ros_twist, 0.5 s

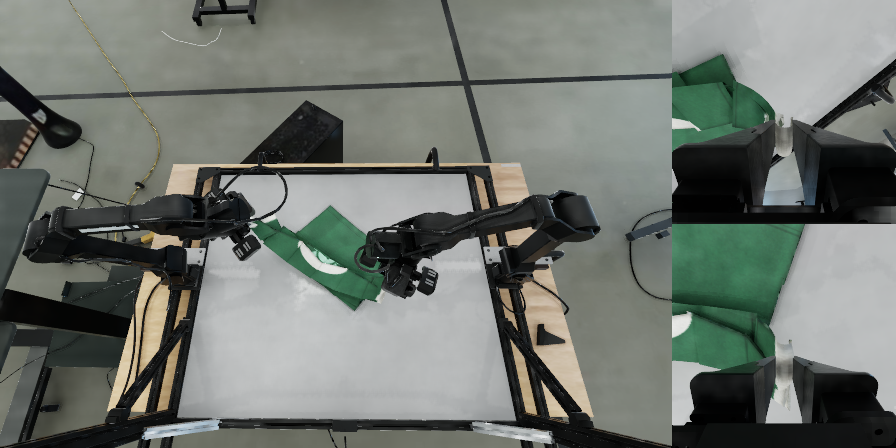R -35 -117 113, -16 20 -97, -43 -90 -11, 12. L 106 261 159, 44 -25 -86, 78 59 23, 11. Camera -248 7 915, 42 2 -91, 0 -100 -2

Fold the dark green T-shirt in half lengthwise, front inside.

right_twist: {linear: {x: 0.027, y: -0.012, z: 0.030}, angular: {x: 0.10, y: 0.06, z: -0.01}}
right_gripper: {position: 0.000}
left_twist: {linear: {x: 0.003, y: -0.005, z: 0.022}, angular: {x: -0.13, y: -0.03, z: -0.02}}
left_gripper: {position: 0.000}
